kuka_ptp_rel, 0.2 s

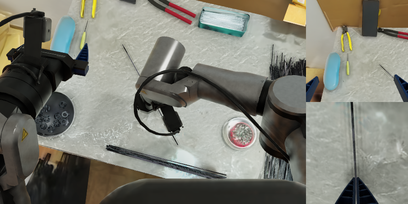R joints -71 -20 81 -67 111 -70 -52, 369 -6 30, 0 0 -100, -47 88 0, 2. L joints -7 10 6 -138 -162 -80 -87, 445 210 263, 83 -14 -54, -18 -98 -1, 101. Camera 149 7 860, 26 -1 -96, 1 -100 1

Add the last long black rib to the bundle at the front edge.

R: PTP_REL {A1 -1.11, A2 -4.84, A3 -0.52, A4 -10.67, A5 0.06, A6 -3.19, A7 5.68}
R: GRIP(0.0)
L: GRIP(101.0)
